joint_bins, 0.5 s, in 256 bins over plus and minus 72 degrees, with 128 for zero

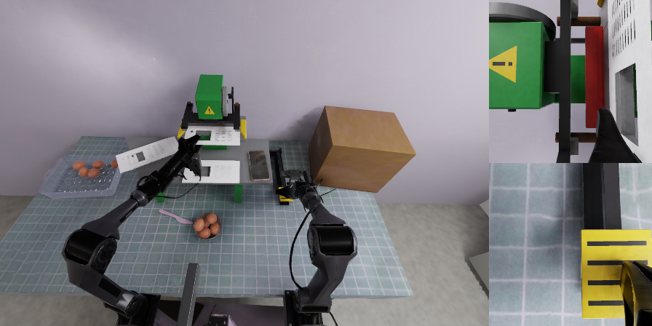R joints 0 98 -61 7 26 -6, 416 -288 86, 47 1 -88, 2 -100 -1, 0. L joints -21 97 -74 25 -23 71, 508 103 310, 88 -47 2, 2 -1 -100, 33. Camera -69 -65 893, 63 -2 -78, 0 -100 3

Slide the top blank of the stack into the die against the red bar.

128 128 128 128 128 128 0 119 134 120 112 131 143 86
